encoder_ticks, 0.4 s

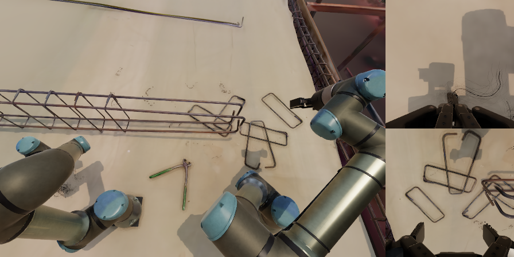R joints 45 -126 110 -94 -71 -41, 371 -409 409, 45 2 -89, -1 100 1, 88. L joints 131 -88 138 -141 -90 -83, 192 692 27, 0 0 -100, -83 -56 0, 1. Camera -108 21 1030, 50 1 -86, 4 -100 1
2562,617,3297,984,1235,1578,88,3535,1050,3615,444,1022,1104,1

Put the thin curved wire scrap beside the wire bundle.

2562,617,3297,984,1235,1578,88,3535,1060,3619,431,1022,1104,0
